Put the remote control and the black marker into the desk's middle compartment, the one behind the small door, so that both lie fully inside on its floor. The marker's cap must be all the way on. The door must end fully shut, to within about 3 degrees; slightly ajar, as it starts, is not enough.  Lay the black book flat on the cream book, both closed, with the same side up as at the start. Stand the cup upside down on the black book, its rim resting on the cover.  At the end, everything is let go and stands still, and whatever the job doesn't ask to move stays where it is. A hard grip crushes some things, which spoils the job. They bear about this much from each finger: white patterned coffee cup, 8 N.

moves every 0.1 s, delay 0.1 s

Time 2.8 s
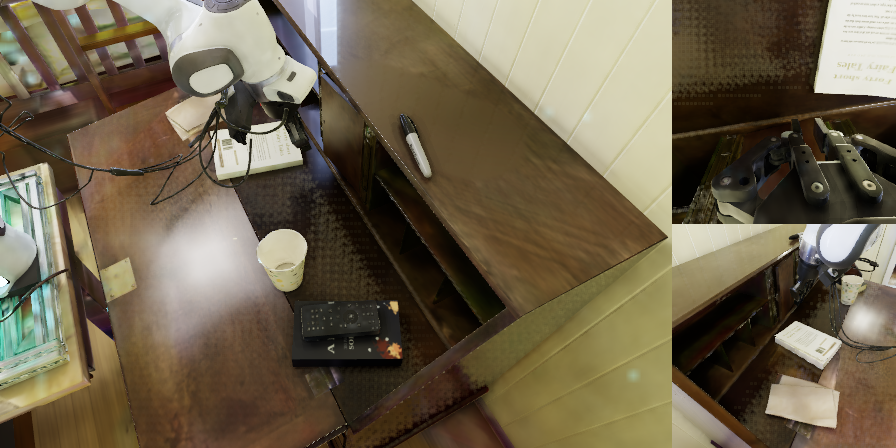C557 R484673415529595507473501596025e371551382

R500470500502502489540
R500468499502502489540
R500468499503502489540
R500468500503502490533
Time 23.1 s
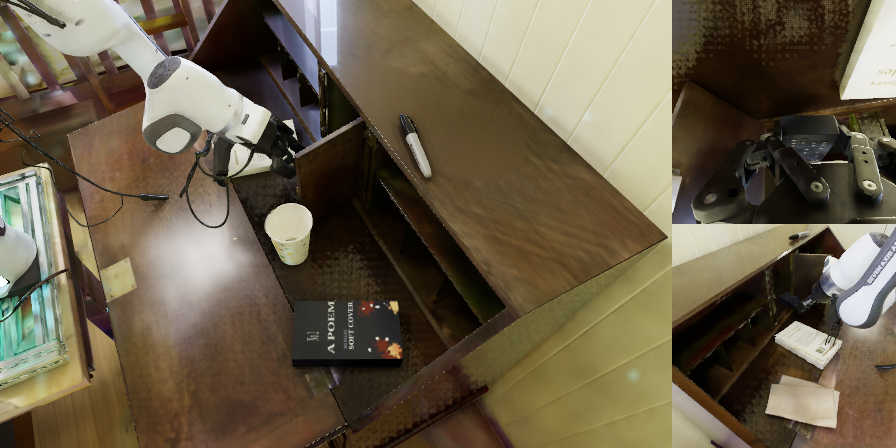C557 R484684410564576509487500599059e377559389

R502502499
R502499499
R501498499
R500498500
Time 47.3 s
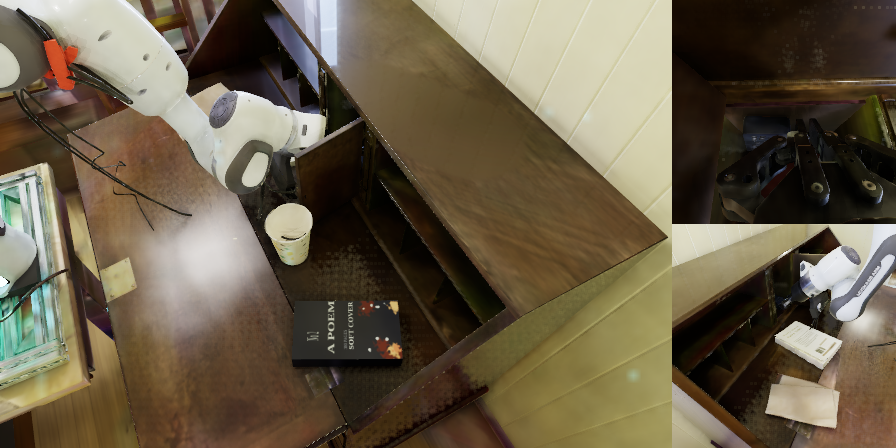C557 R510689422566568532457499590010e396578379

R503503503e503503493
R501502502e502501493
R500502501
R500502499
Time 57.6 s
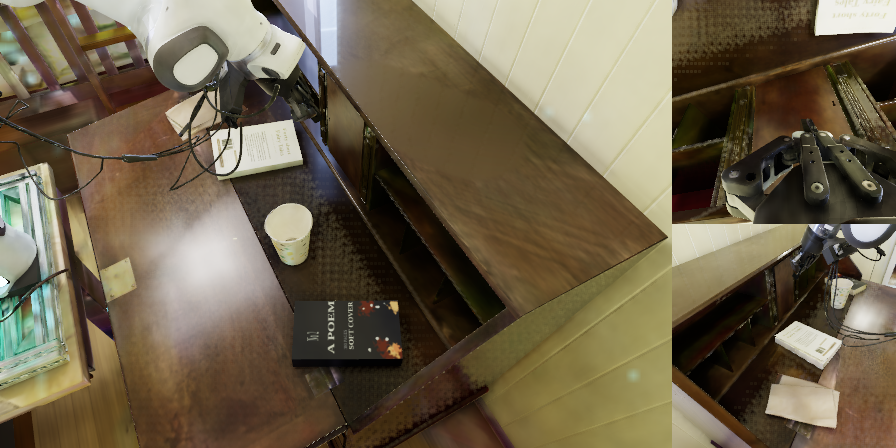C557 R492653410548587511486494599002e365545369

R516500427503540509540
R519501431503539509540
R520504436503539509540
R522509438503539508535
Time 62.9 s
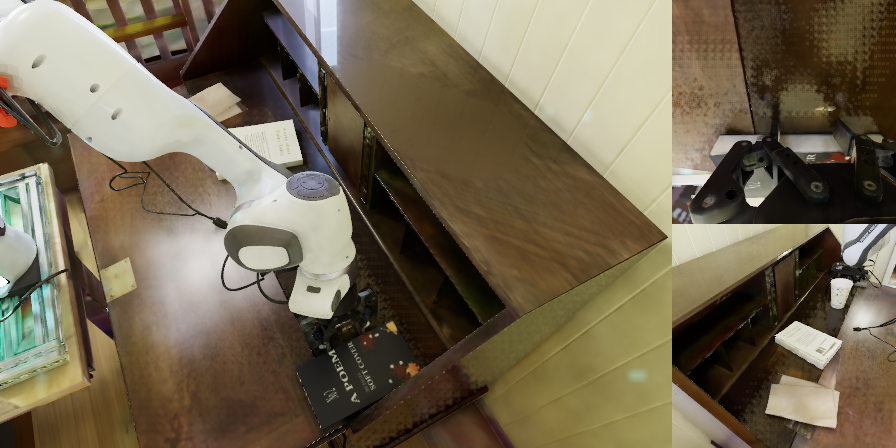C557 R503696312514594469590502544064e397575359

R507501490498500498500
R509501488498500497500
R510501487498499497500
R511502487
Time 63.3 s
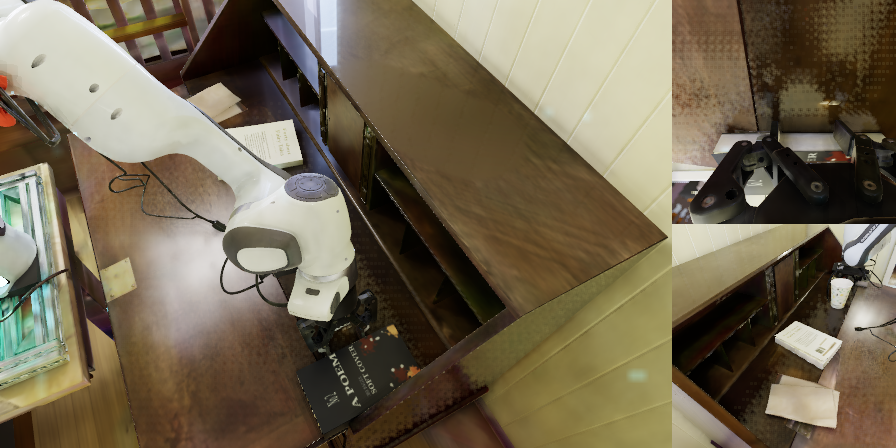C557 R503696311514594468590502544064e397575359

R510502488
R510502490
R510489490
R510477490
R510470489499499498500
R510463488
R512458484500499498500
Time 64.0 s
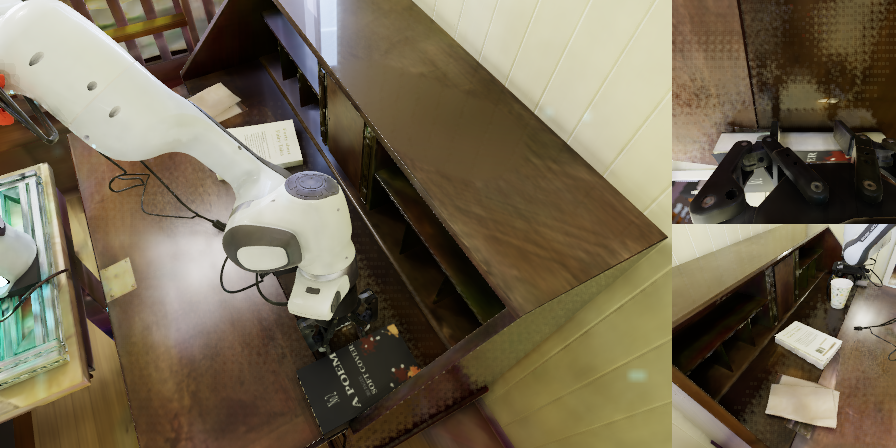C557 R503694311514594468590502544064e396574359

R513455480501499498500
R516456473502499499500
R518459468503499499500
R520465463505500499500
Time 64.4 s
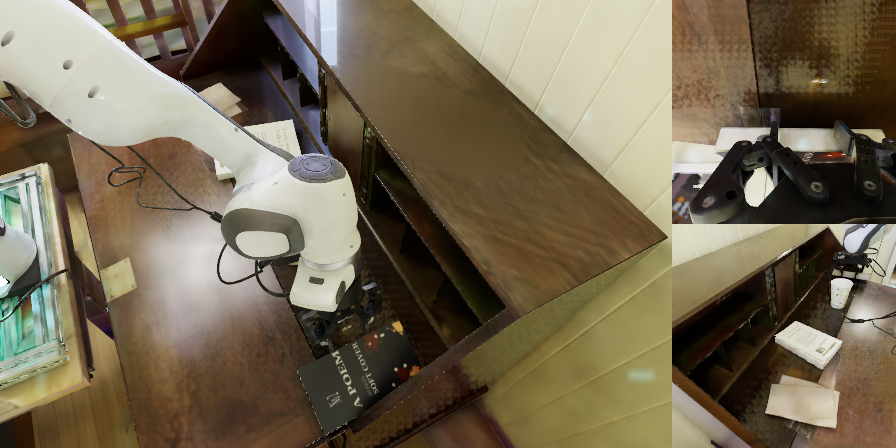C557 R504684310512594469589503545064e394570358

R522471458505500499500
R522479455505500499500
R522488454504500500500
R522498458504500501500
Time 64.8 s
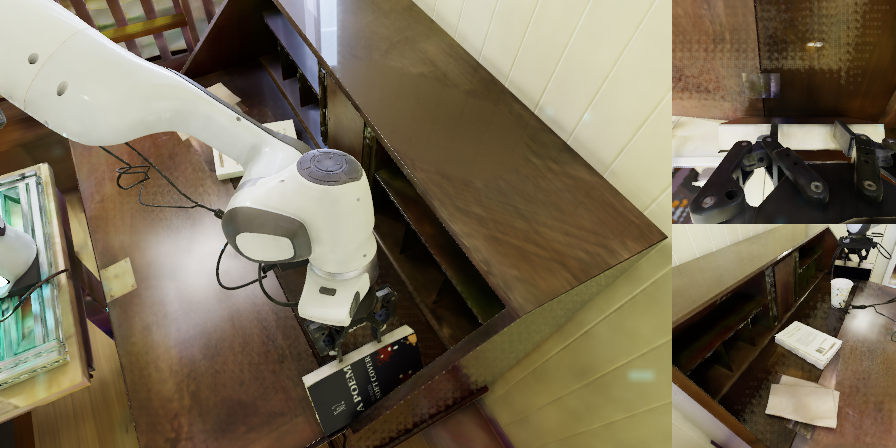C557 R508673301512595472589501545064e393570353

R524505465505499501500
R524510473505499501500
R523512478505499501500
R517514490503499500500
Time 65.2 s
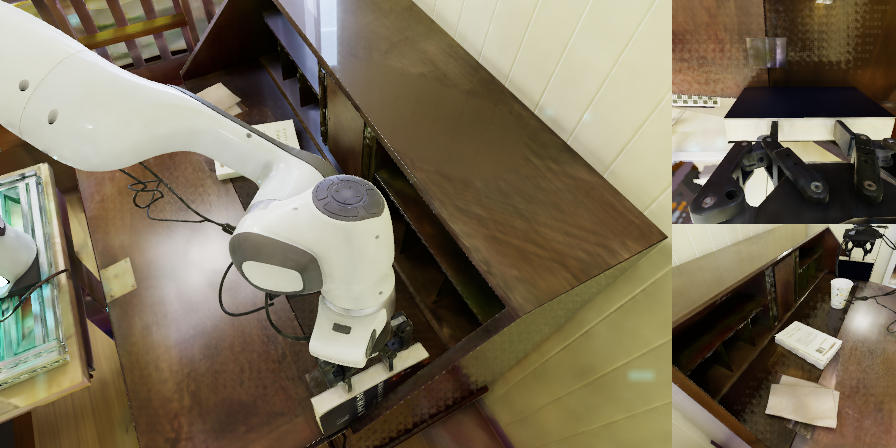C557 R512670290510596475590502544064e396575347

R512515500503498499500
R503493519504492501500
R497471532505486502500
R491461544507475504500
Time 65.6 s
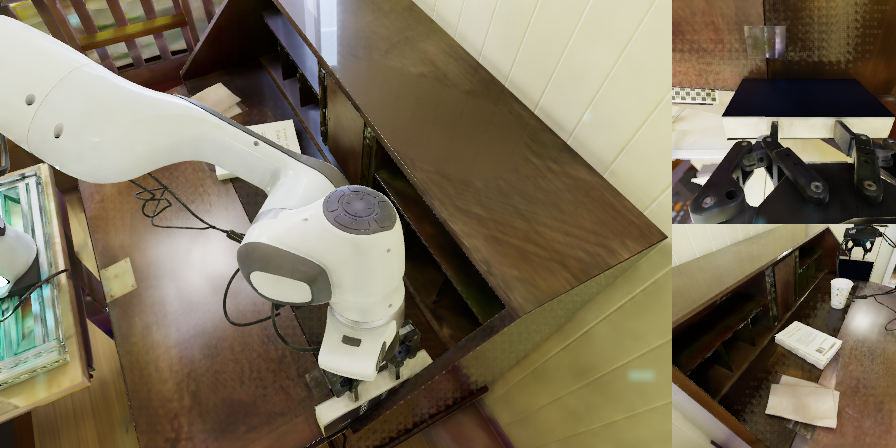C557 R513669289510596475589502546064e397577345

R484456549508467506500
R481467536507462506500
R481481521507460505500
R485499500505459503500
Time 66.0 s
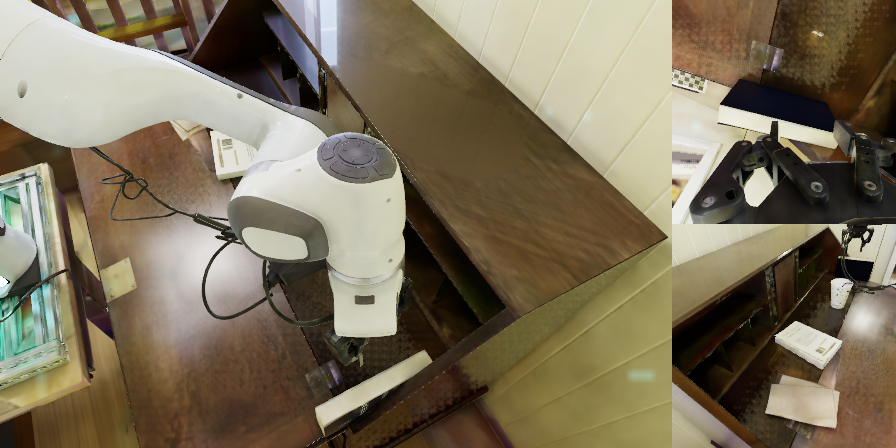C557 R513658300511598483570505571064e393571346

R490511485505460502500
R494515480505460501500
R499514481504460499500
R503513483504460498500e501510481
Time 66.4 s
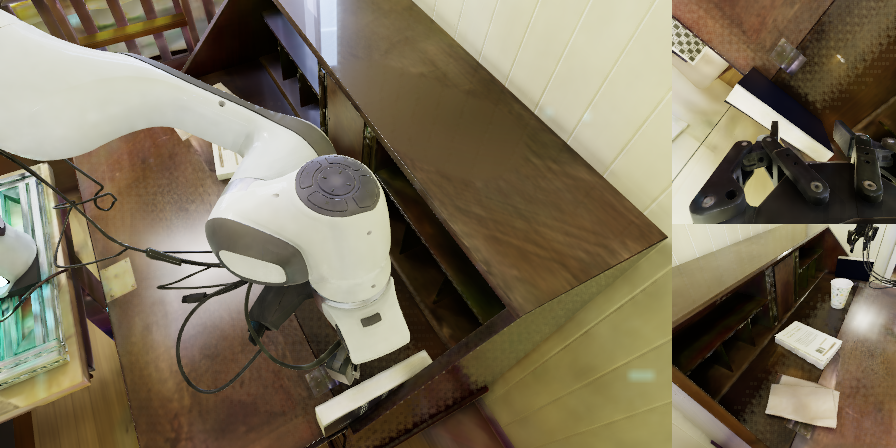C557 R508659296511599490536505593064e390568341

R507512485504461498500
R509512486504461498500
R511511485504461498500
R511511484504461499500
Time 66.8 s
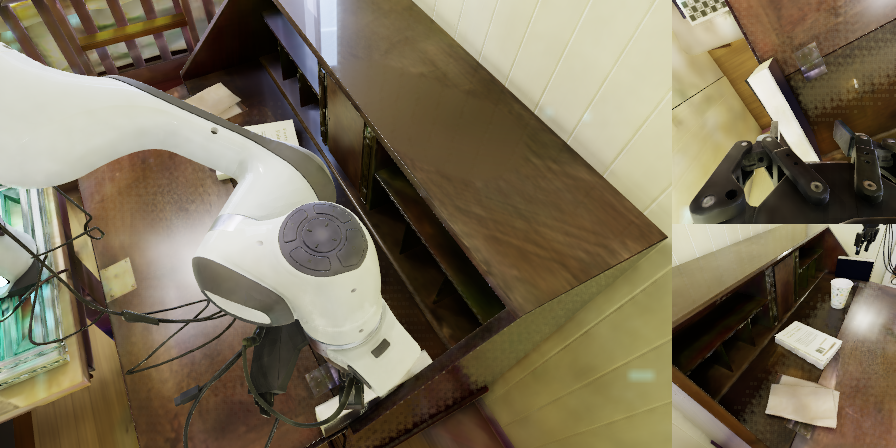C557 R507661291512599497498503600064e389570336

R511510482504461499500
R511508485504469498500
R512507489504478498500
R512505494503487497500
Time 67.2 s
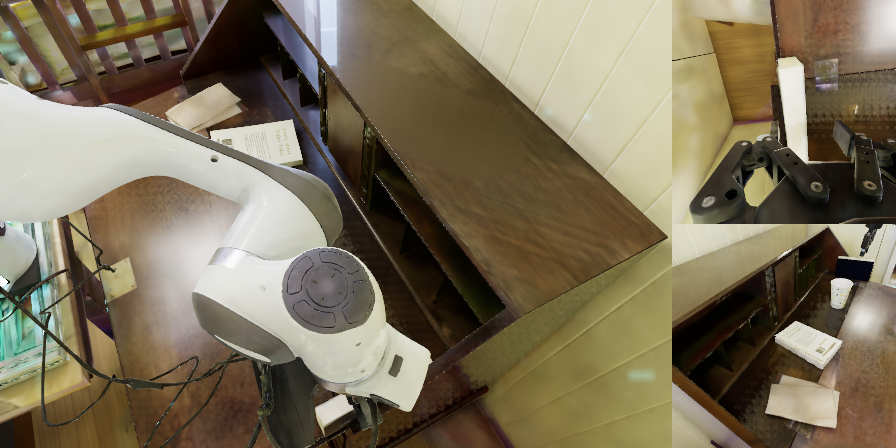C557 R506663287510599503463501593064e391575331

R512503498503493497500
R511502500502496497500
R509502500502497498500
R508502499502498498500
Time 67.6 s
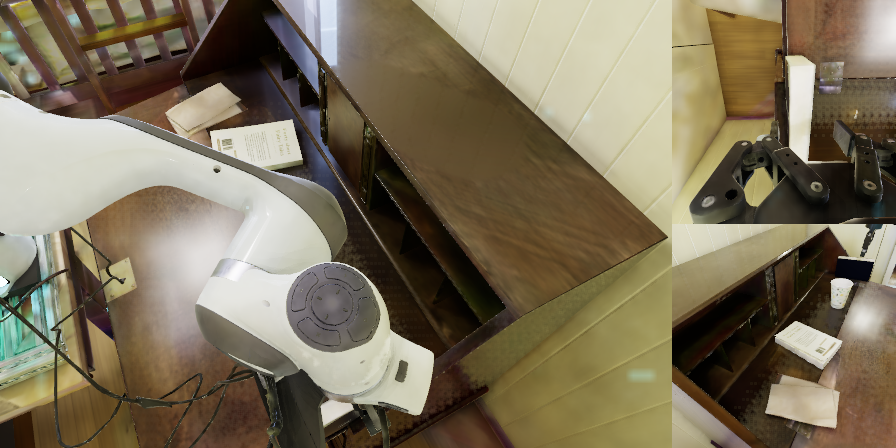C557 R507664286510599505456500590064e391577329

R507502498502499498500
R505502499
R503501499
hold
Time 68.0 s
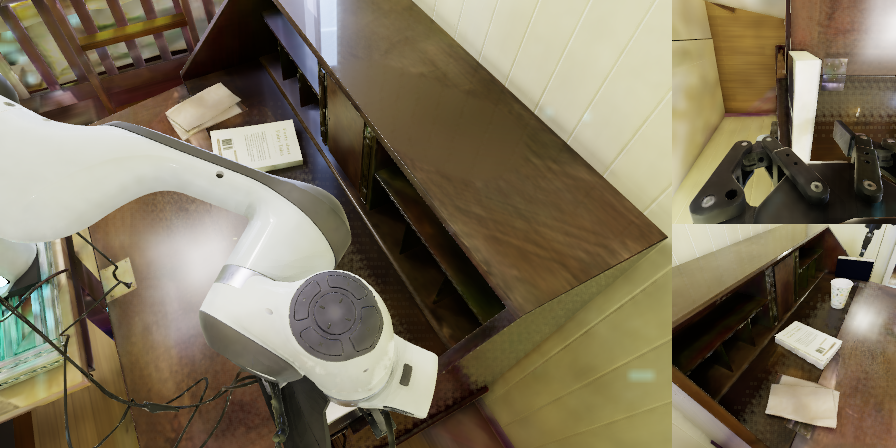C557 R509665285512599506455500589064e392579329

hold
R500499502
hold
hold
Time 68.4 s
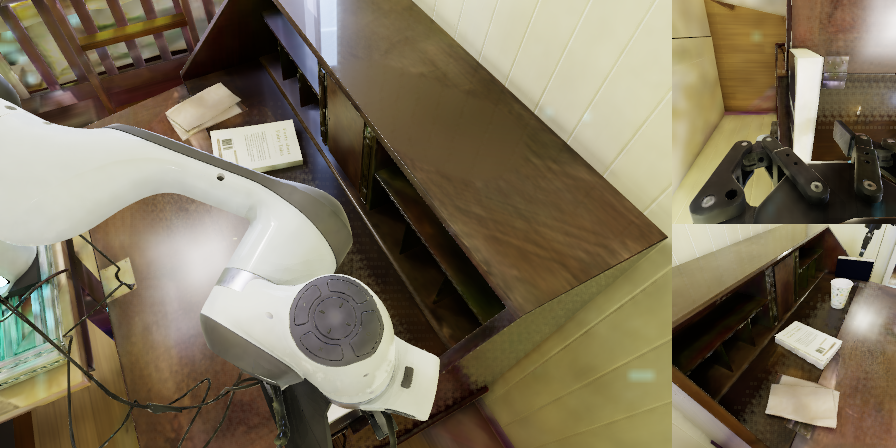C557 R510665285512599507455500589064e392580328

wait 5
R498524500
R498549501
R499552500
R501547499
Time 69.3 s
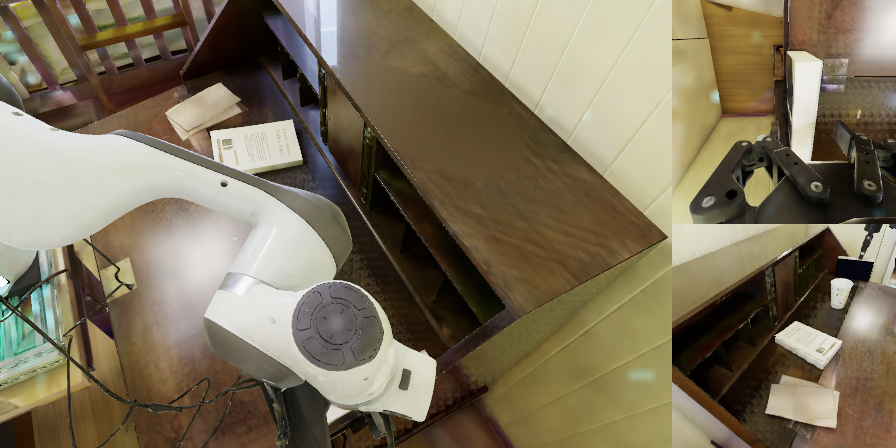C557 R509670286511599507455498589064e393581328

R503524498
R504503498
R504493498498500498460
R504492498498500498460
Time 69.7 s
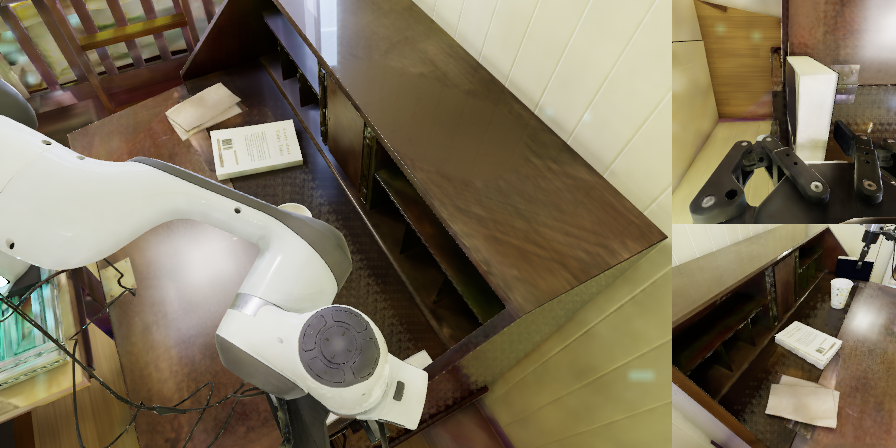C557 R508679286510599508456497590063e394585327

R503493498498500498460
R502495499499500498460
R502496498499500498460
R501496499499500499467
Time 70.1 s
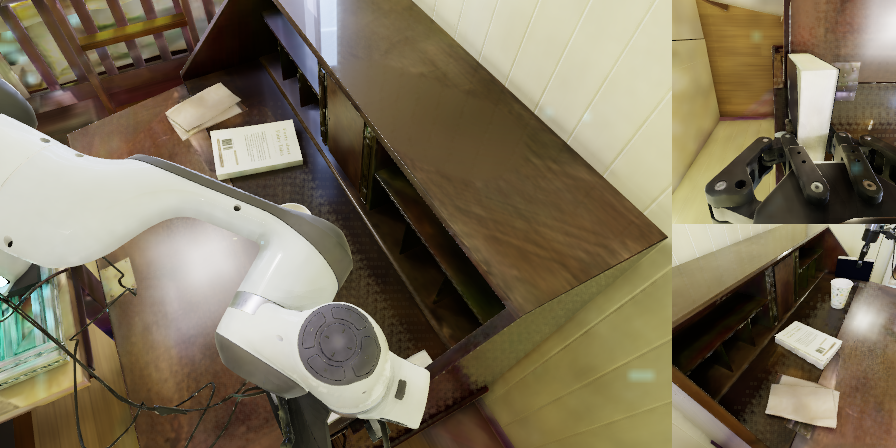C557 R509678286511599508456498590032e394584327

R500497499499500499470
R500497499499500499470
R500497499499500499470
R500497499
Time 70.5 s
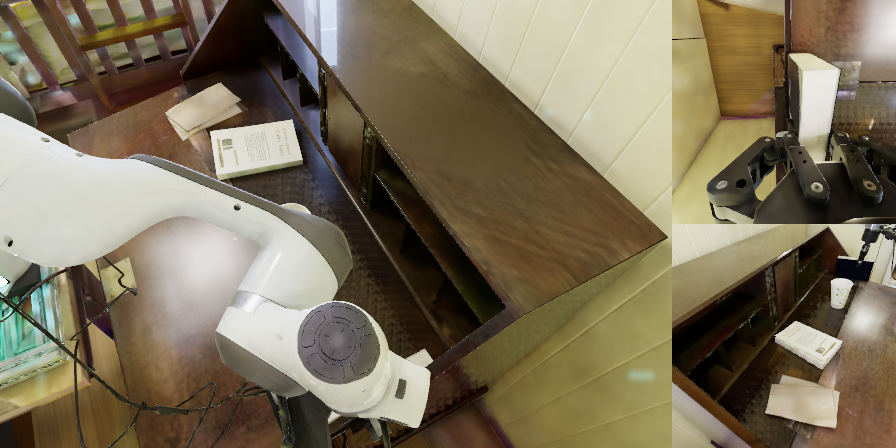C557 R509678286511599507456498590030e394584327

R499497498
R499497498
R499498498
R492471521498500500490
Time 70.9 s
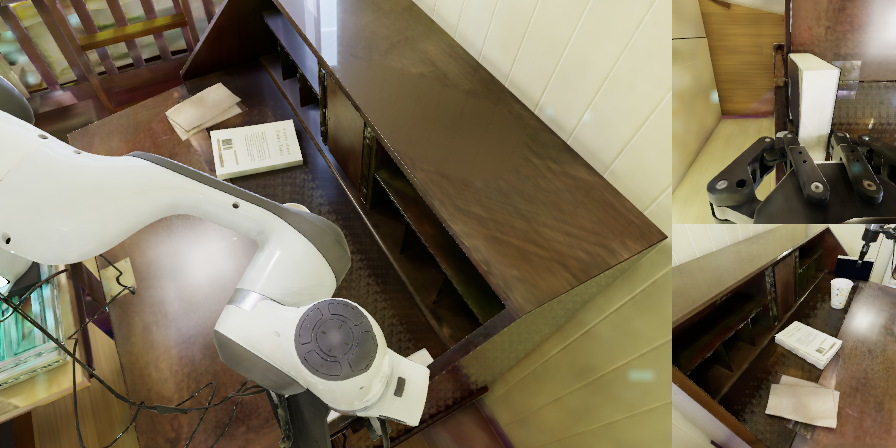C557 R509678286512599507456499590030e393582328

R484444543496501500490
R477435567493502500490
R470437584491503501490
R463449593488504502490
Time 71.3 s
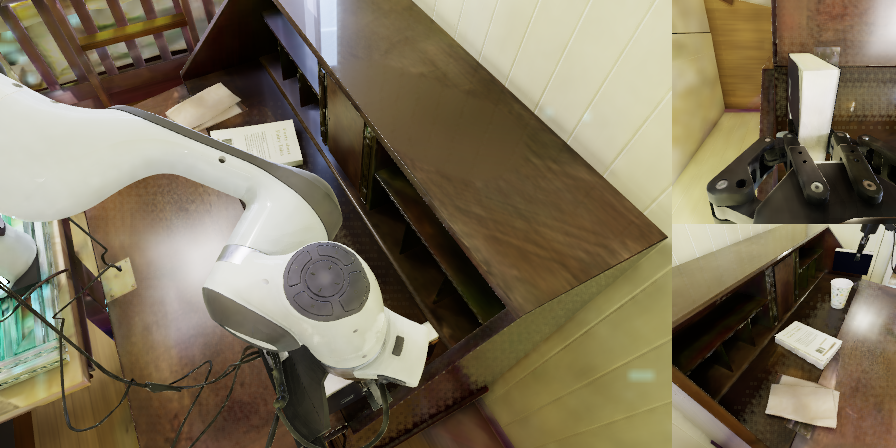C557 R509665296515599503456504590030e389572334

R460461594486505502490
R459468590485505501490
R461469586485505500490
R462471582485504499490
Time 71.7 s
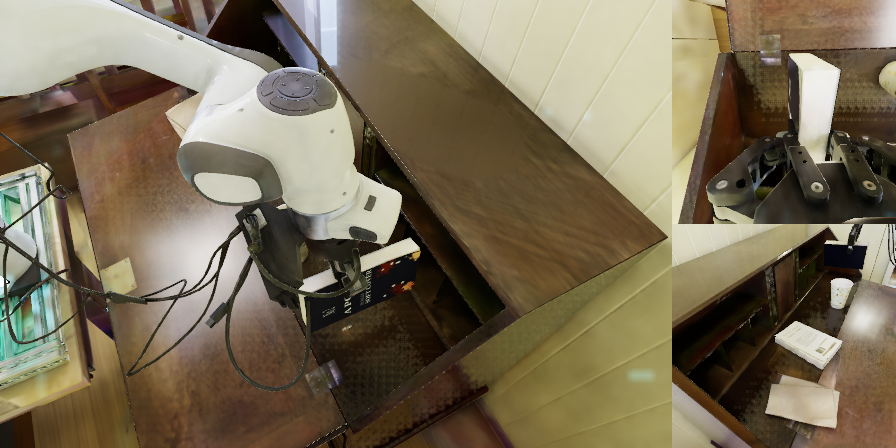C557 R502650325514599491459514590030e378554349

R464472579485504498490
R463478578484504497490
R462484577483504497490
R459491577482504497490
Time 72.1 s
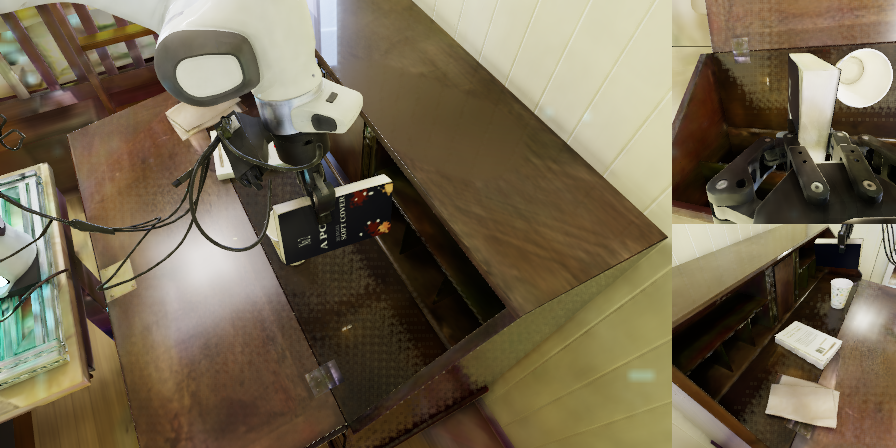C557 R492643351517596478462527589030e367545360

R457496577481504496490
R456501576480503495490
R455505575480503494490
R456510572479503493490
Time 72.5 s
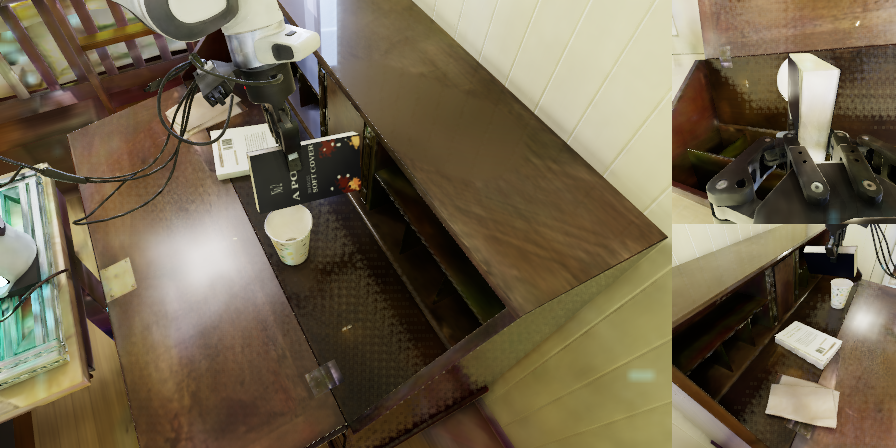C557 R479643377519591462465542584030e360542367

R459514569479503492490
R462519565479503490490
R467525564479503489490
R471533562479503488490
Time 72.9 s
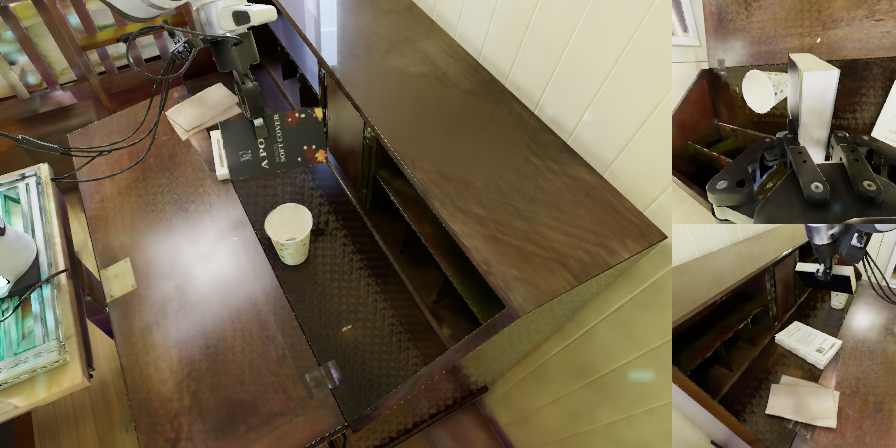C557 R463649399524581447469558575030e358542375

R473540562480503488490e529533554
R476545562480503487490e532541562
R479547562480502486490
R490536550483502487490
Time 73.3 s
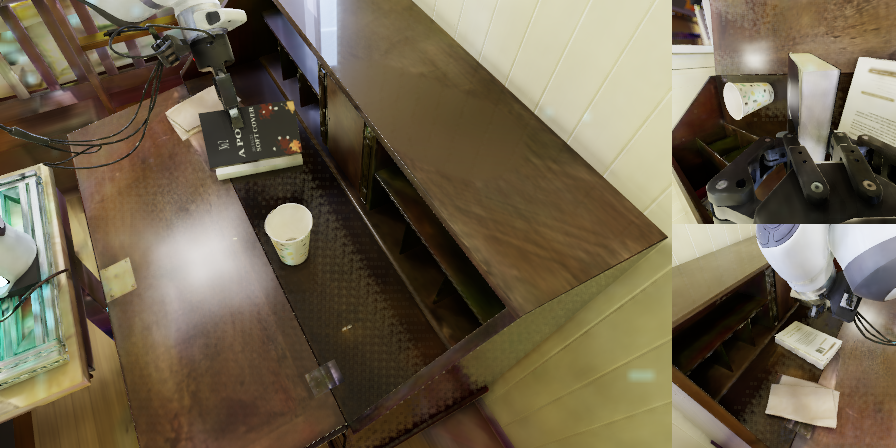C557 R449662416529569434476572565030e362548387

R500526538486502489490
R511511523491502492490
R517500513494502494490
R518493508496502495490
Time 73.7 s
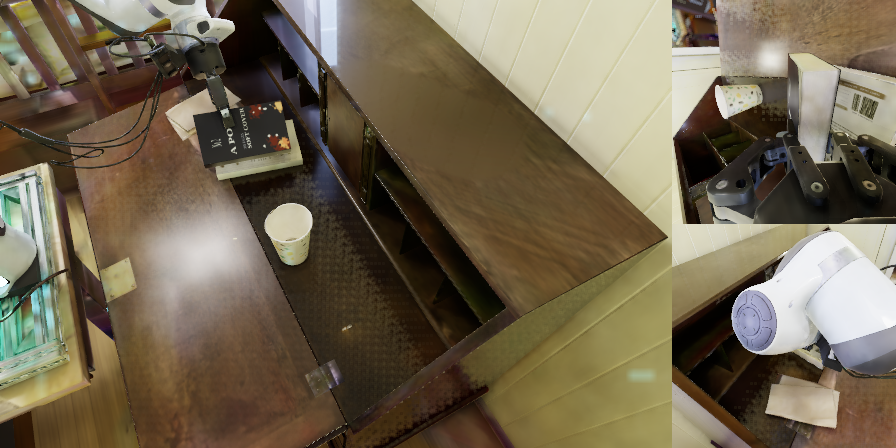C557 R443672426533560427481580557030e367556398

R516491506496501495490
R513492507496501496490
R511494507496500496490
R509496508497500497490
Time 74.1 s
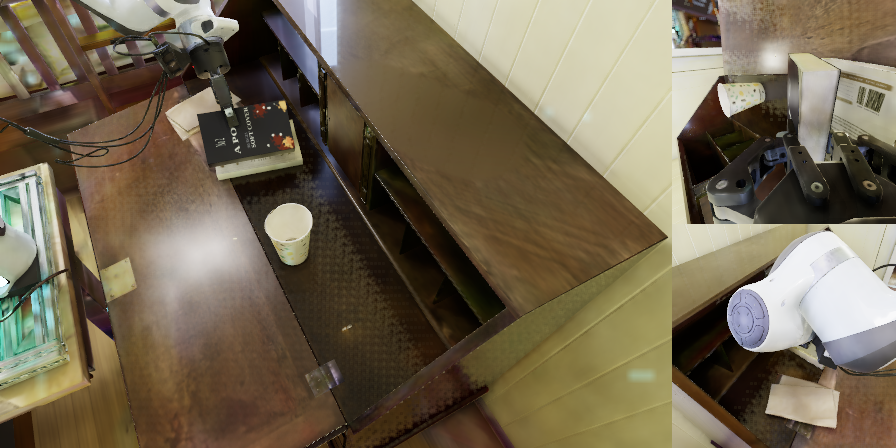C557 R445671425533558426483581556030e368557399

R507498508498500497490
R504499506
R502499503
hold
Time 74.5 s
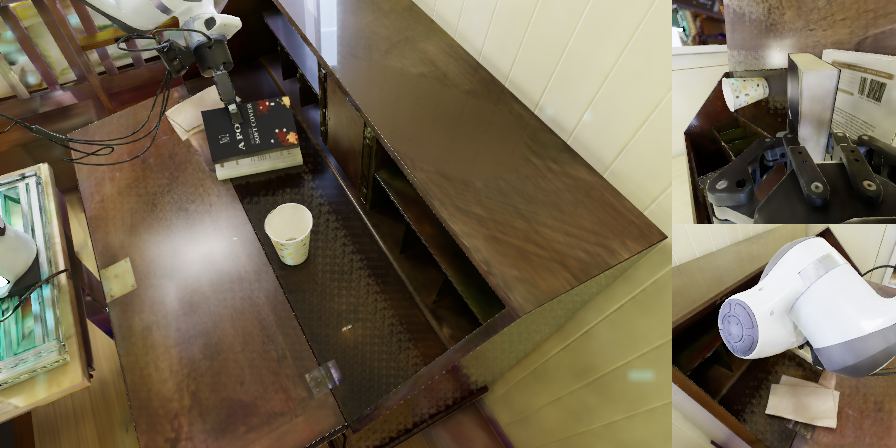C557 R447670427535556425485583554030e369559401

hold
R500498499
R499499499
R499499498
R499499498
R499499498
R499499498
R499499498
R499499498
R500511498498500500490
R500524497496500499490
R500528498495500499490
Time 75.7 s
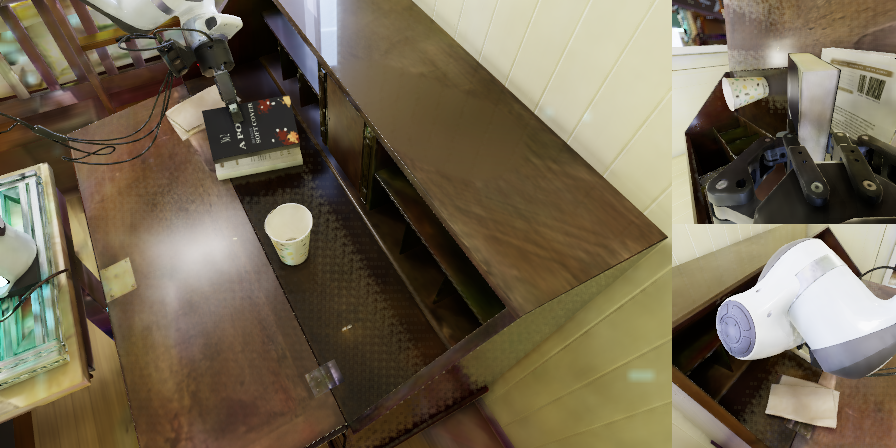C557 R447671428535555424485583554030e369560402

R501530499494501499490
R501524502494501499490
R503516505494501498490
R504507506496500498490
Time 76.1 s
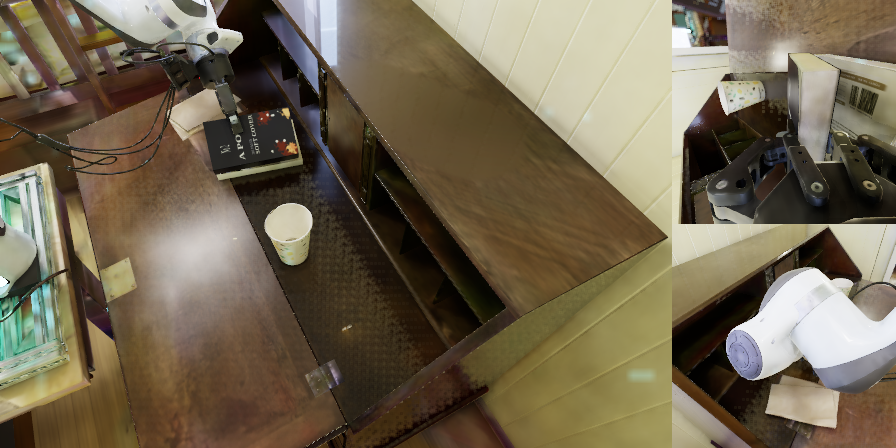C557 R446678426535552422485585550030e371564404

R505502506499500499490
R504500505500501500540
R504500503500501500540
R503501502499501500540
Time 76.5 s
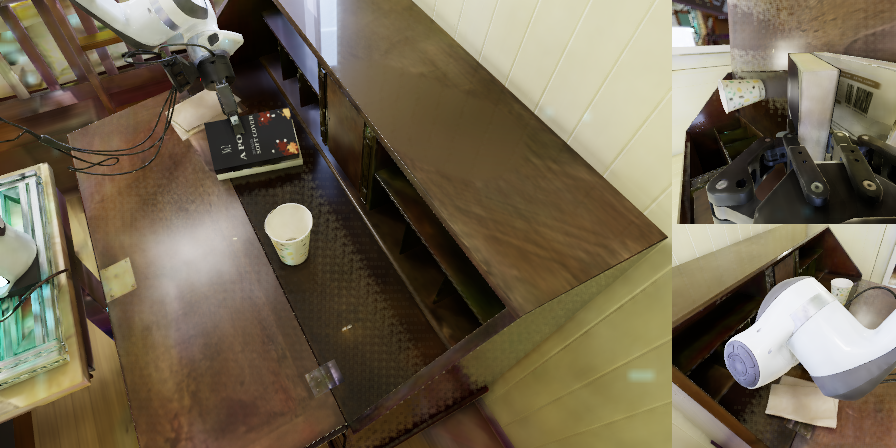C557 R446678427536550421486586549035e372566406

R502503502499501500533
R502504502500500500525
R501504503500500501516
R501505503500500501507
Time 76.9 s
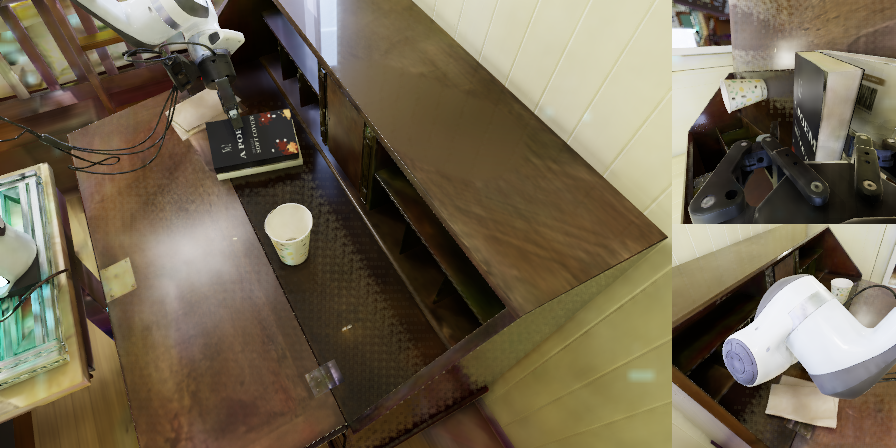C557 R447678427536549421487587548069e372566406

R500505503
R500504502
R500503501
hold
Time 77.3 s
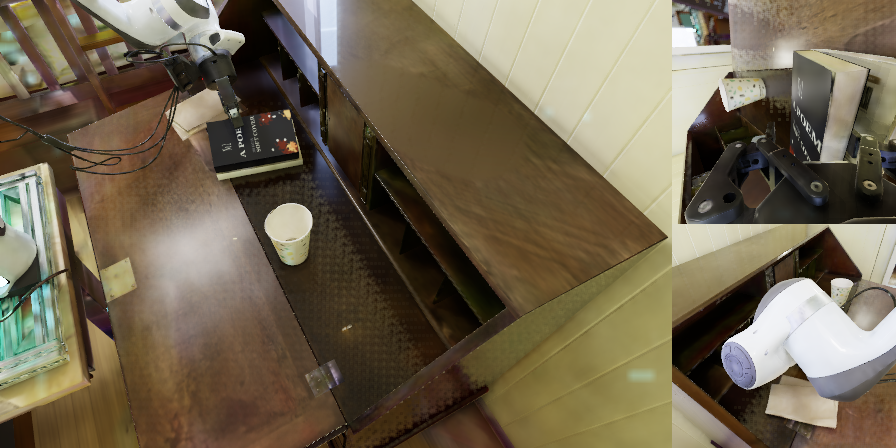C557 R447679427536549421487587548072e372567406

hold
hold
hold
R493498518
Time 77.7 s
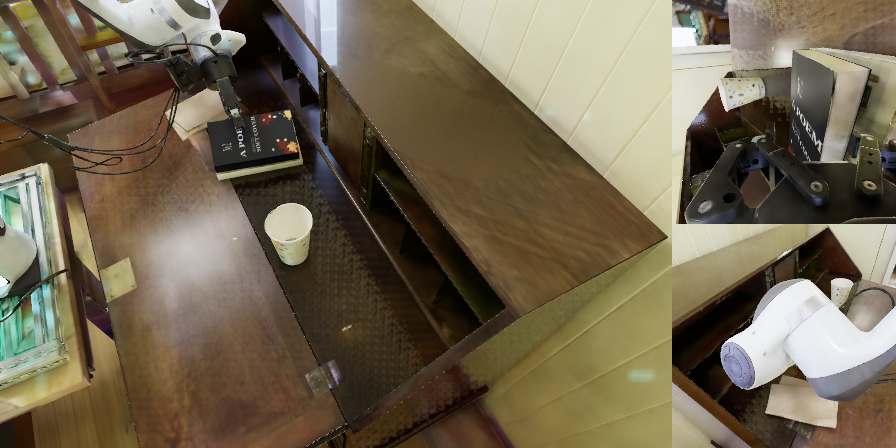C557 R448679428536549421487587548072e372567407

R487496538
R485488544499500501500
R484481543
R490474526494495504500
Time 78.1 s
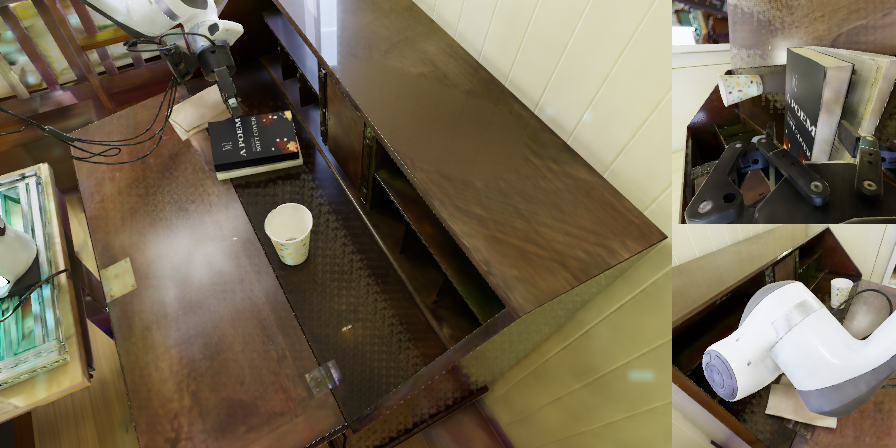C557 R445676436536550421486587548072e371569409

R496469509491491508500
R502474488484483514516
R508478472478476517516
R509479464475471518513
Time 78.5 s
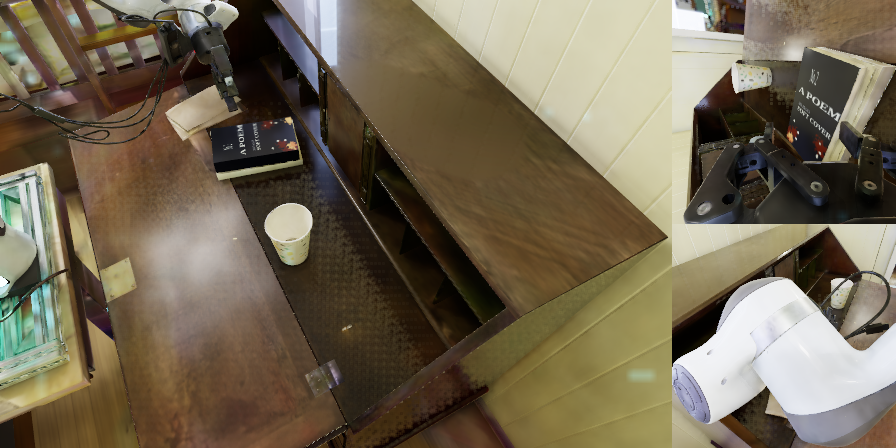C557 R444669440540545420473589537079e368568411

R506480461475470519500
R505481460476470519500
R505483462478470519500
R506488459480471519500
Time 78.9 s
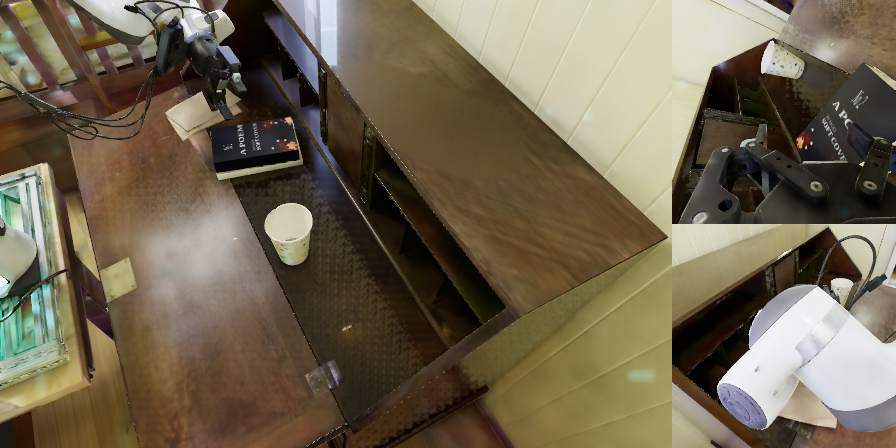C557 R448664431553532421451587502088e367563408

R506492456480472520500
R507498452481473520500
R508503449481474519500
R509508445482475519500
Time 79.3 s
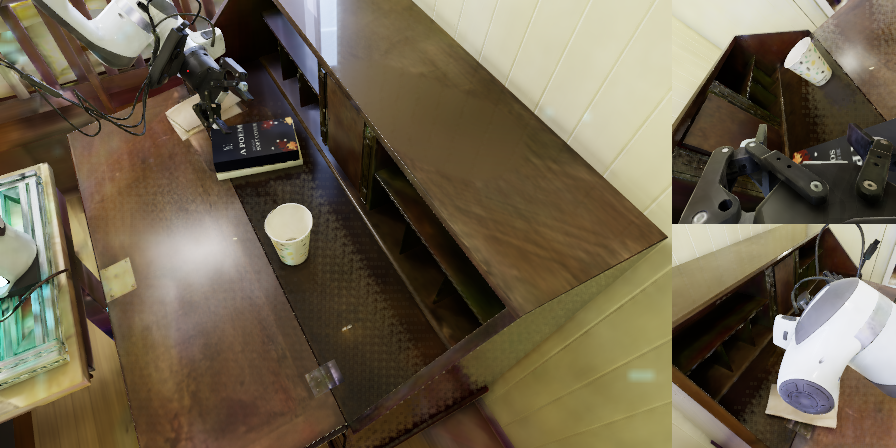C557 R452663420565527429438573471088e365556400

R509513443482476519500
R509517441482477519500
R509521440483478519500
R508523440483479519500
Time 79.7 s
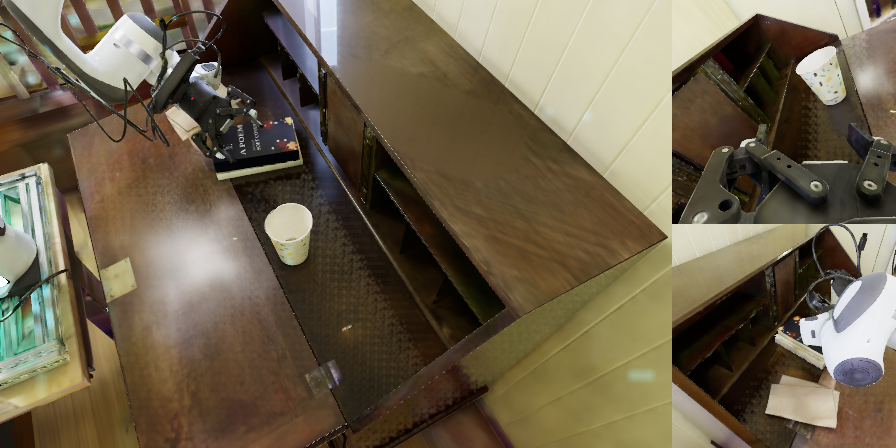C557 R458667403574525437435552444088e365552393

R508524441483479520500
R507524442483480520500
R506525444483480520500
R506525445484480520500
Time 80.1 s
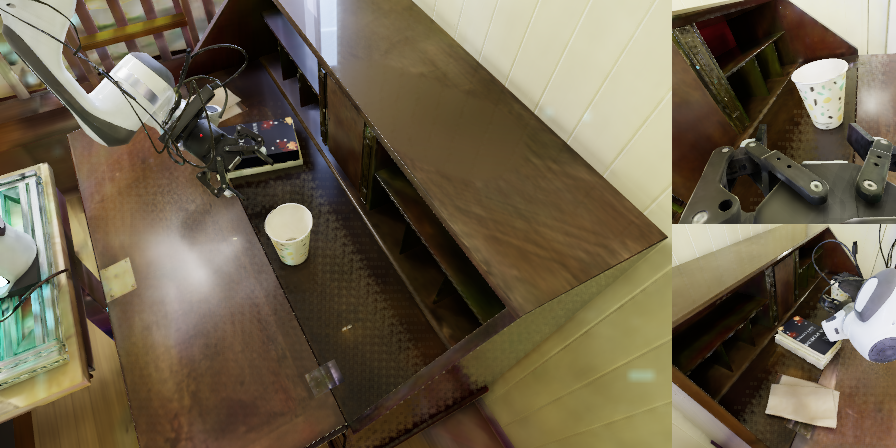C557 R464674385580526446440527425088e368550386

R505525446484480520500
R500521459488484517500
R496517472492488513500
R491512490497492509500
